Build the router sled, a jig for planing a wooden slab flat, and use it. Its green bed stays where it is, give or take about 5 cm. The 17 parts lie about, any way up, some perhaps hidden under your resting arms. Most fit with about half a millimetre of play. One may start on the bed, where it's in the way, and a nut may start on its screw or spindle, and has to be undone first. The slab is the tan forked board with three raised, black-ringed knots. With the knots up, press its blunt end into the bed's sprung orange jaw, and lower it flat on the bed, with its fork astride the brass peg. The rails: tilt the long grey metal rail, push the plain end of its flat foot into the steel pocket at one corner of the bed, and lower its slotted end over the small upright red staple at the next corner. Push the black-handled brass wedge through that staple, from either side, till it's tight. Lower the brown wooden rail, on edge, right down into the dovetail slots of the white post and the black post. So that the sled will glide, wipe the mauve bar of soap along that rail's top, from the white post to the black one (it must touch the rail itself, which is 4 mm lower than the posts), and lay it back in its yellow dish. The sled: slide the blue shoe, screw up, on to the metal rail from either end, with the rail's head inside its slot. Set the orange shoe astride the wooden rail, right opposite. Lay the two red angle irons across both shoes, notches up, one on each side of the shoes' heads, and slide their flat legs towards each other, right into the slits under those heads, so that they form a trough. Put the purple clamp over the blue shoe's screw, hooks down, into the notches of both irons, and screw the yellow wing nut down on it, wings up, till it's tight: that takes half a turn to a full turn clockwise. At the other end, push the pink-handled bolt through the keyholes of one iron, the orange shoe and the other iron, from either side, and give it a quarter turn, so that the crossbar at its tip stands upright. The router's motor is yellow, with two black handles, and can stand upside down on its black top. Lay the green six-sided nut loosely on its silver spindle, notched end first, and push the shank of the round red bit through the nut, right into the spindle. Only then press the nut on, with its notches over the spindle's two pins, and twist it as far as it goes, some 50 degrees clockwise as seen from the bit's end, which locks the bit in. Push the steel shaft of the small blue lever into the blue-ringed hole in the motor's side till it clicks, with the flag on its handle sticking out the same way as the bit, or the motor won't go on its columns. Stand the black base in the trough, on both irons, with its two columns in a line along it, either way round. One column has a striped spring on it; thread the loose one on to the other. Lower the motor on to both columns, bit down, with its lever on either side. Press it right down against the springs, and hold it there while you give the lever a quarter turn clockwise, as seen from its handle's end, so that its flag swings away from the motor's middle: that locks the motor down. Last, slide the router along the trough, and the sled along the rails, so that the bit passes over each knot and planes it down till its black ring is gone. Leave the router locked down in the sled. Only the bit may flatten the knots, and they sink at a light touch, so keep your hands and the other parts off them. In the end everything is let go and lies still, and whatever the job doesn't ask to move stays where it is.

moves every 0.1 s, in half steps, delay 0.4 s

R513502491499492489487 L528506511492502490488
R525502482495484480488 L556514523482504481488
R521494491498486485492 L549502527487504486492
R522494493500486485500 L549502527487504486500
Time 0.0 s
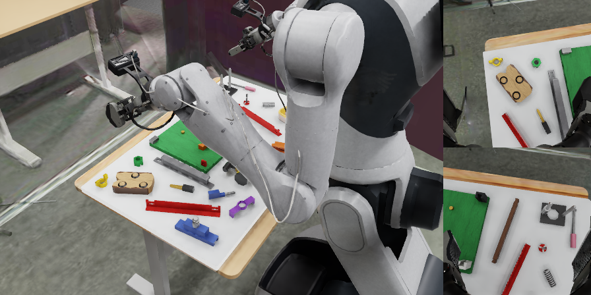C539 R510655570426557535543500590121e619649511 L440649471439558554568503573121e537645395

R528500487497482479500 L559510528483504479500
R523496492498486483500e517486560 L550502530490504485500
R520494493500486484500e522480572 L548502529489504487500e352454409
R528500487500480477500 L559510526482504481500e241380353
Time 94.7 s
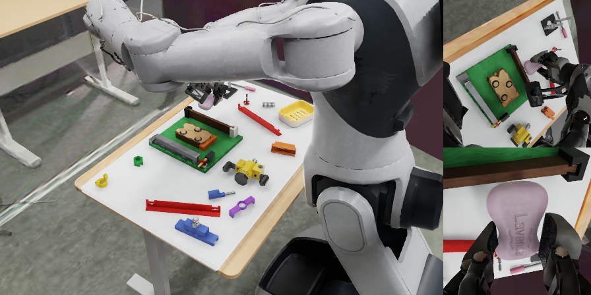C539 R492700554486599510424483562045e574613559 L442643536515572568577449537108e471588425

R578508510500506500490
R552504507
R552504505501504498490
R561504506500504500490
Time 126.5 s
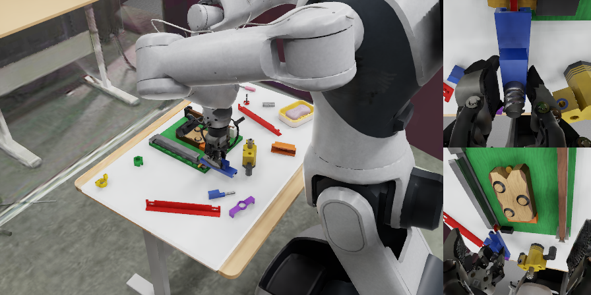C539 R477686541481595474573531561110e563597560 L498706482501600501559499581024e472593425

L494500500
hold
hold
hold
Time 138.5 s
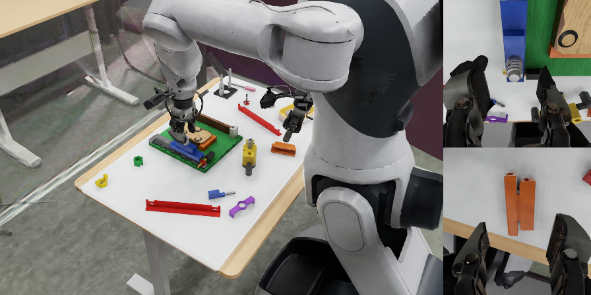C539 R553706512471595495532515594064e607604574 L473696500500600501559499581047e478576444

R505500497 L503500497
L505502497
L503502497
L503500497
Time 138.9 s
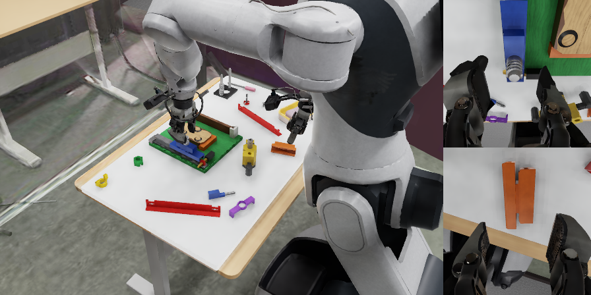C539 R556707511470595496531514594064e607604574 L473696500500600501559499581047e478576444

L503500497
L503502497
L502500499
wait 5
R502518499
R505532495
R504526493
R500522492
R495522495
R497518497
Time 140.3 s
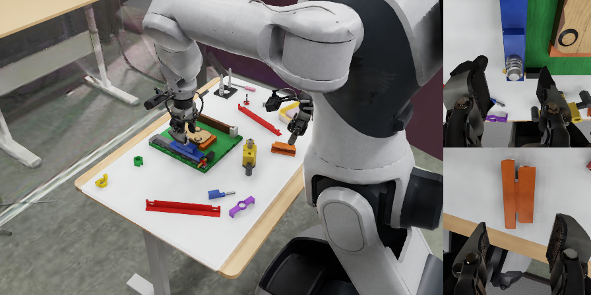C539 R557708511470595496531514594064e607605573 L473696500500600501559499581047e478576444

R495514497
R491514496e478506496
R493514496e476506496
R492512498
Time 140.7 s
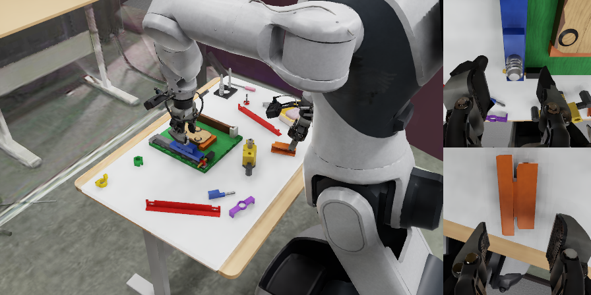C539 R558713510471595496530513594064e605608572 L473696500500600501559499581047e478576444

R492512500
R492514498
R495510497
R497504497500500500460
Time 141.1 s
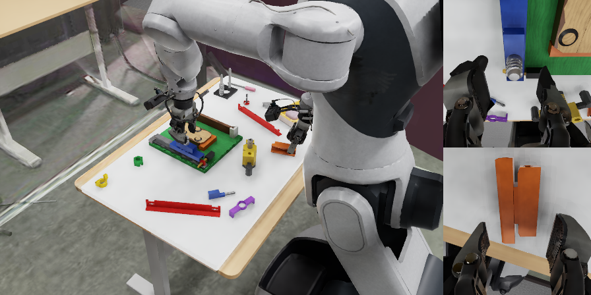C539 R557716510470595496531514594064e603609571 L473696500500600501559499581047e478576444

R497500497500500500460
R496498499500500500460
R496498499500500500462
R496500499500500500462
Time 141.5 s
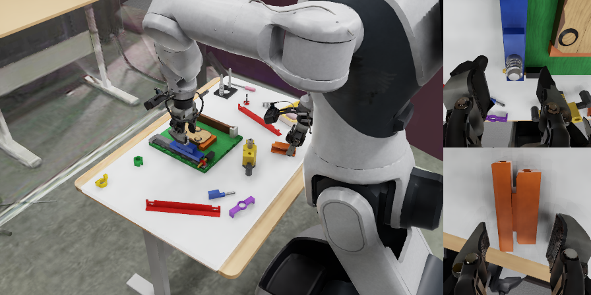C539 R556718510471596496530513594058e601610571 L473696500500600501559499581047e478576444

R496500499500500500462
R496498499
R496498499
R496500499
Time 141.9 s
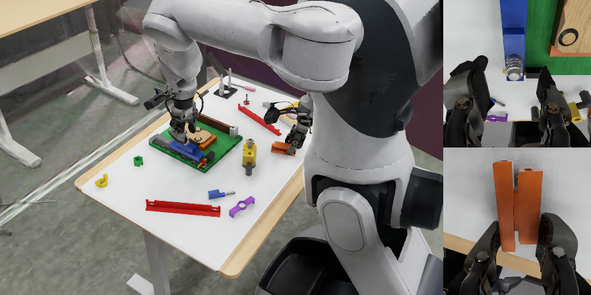C539 R556718510471596496530513594038e601610571 L473696500500600501559499581047e478575444

R496500499
R496498499
R496498499
R496500499
R496500499
R496498499
R496498499
R496500499
R496500499
R496498499
R496498499
R496500499
R496500499
R496498499
R496498499
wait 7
R498470501501498502490 L515466512502508494500
R495440505503494505490 L529430524505514487500
R483446510505484514490 L535428538510518484500
R473466518509476519490 L539446539511520482500
R484486514507484512490 L531470525507514487500
R480488511507482514490 L530470528507514487500e497500495
R474484512509476521490 L541462533509520482500e499504498
